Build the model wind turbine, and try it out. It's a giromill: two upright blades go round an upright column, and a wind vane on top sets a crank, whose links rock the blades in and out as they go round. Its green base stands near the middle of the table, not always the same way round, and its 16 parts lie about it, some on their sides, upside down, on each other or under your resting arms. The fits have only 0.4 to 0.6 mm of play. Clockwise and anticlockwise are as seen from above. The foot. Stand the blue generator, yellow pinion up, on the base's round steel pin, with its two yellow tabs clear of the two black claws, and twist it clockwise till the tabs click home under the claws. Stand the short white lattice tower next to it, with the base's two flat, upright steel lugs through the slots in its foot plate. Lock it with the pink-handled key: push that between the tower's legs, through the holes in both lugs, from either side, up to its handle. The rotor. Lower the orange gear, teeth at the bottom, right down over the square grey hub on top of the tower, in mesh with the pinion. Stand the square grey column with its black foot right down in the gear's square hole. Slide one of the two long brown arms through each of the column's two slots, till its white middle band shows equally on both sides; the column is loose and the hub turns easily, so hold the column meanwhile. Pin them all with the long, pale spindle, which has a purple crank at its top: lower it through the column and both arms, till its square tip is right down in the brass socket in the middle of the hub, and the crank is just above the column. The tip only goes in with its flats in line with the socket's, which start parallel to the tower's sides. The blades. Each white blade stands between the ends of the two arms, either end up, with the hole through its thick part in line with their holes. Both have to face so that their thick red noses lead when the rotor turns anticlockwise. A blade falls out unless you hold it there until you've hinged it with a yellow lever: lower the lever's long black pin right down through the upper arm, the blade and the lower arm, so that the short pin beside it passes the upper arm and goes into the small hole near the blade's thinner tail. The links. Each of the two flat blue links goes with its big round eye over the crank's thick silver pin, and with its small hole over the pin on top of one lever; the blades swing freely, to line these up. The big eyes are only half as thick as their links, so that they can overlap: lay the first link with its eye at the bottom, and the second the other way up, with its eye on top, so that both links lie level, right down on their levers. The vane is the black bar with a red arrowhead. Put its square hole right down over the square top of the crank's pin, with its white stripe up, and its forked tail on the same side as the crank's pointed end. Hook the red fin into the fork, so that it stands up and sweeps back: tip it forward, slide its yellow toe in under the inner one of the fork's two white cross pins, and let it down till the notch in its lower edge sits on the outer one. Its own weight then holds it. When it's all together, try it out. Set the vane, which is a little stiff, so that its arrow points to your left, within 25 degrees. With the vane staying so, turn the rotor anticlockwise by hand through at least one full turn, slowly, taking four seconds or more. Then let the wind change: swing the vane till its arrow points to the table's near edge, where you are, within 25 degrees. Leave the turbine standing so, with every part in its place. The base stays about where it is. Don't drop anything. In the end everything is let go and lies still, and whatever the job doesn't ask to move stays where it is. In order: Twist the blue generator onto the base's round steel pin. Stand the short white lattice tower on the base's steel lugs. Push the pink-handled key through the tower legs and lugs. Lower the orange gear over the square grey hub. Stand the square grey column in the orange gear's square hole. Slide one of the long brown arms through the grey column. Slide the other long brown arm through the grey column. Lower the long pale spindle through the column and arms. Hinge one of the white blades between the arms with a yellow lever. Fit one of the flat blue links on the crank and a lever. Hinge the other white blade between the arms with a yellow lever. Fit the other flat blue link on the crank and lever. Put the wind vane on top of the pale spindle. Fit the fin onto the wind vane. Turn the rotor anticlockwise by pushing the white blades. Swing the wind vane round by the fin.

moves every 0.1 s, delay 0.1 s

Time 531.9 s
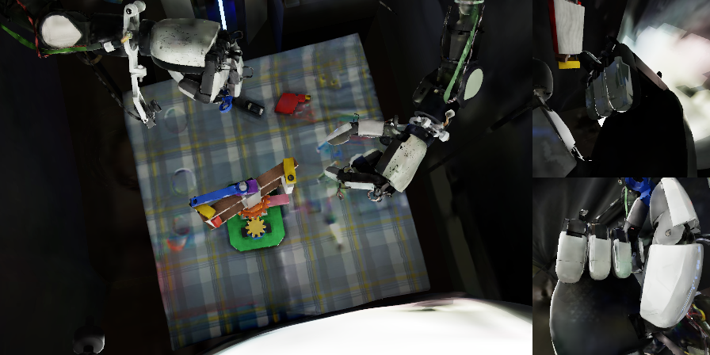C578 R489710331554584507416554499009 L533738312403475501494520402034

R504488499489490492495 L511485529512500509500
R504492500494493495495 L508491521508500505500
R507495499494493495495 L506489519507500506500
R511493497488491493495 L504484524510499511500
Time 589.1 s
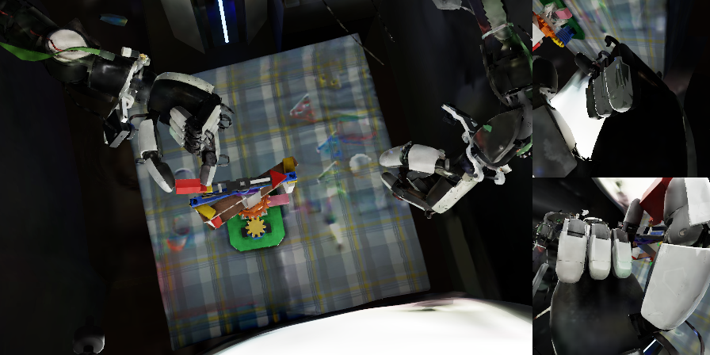C578 R478699295510541409403482481032 L554740305402510485516586452024

R499503500503497499490
R499504500503498498490
R499504500502498499490
R499505500
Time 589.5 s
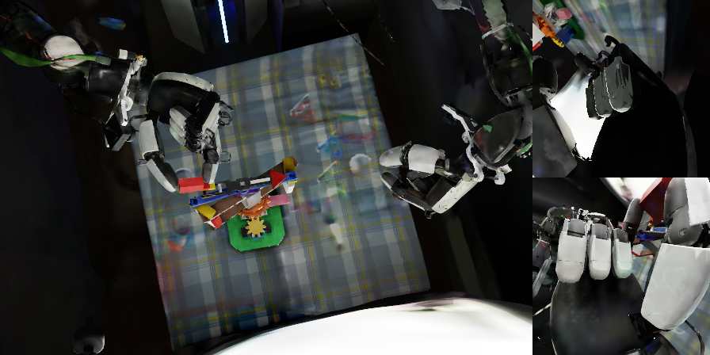C578 R478700295514543411404484477032 L554740305402510485516586452024

R499505499
R500505500501500499490
R500506500
R499504500
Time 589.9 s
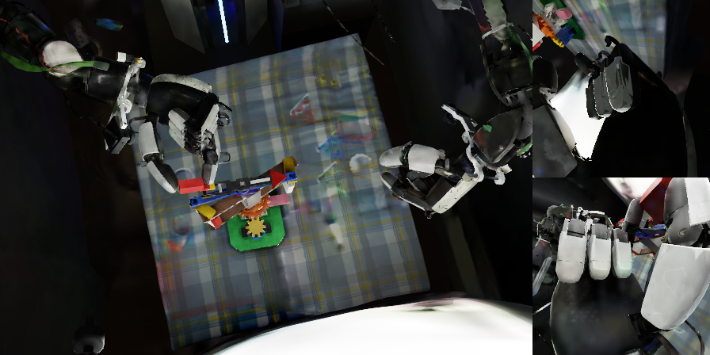C578 R478702295515544411404485476032 L554740305402510485516586452024

R499502499
hold
hold
hold
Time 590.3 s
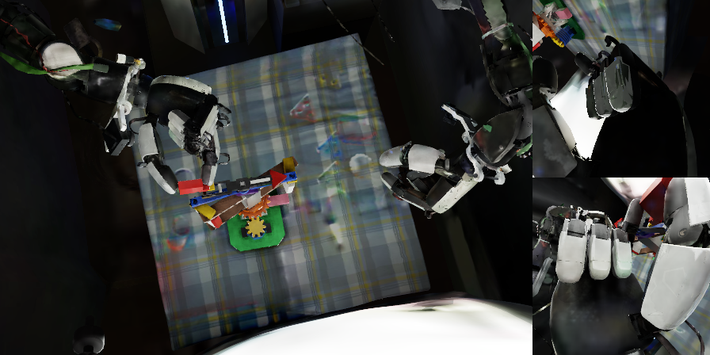C578 R478703295515544412404485477032 L554740305402510485516586452024

hold
R500501500
R500501500499500499490
R500502499
R499504499
R499503499
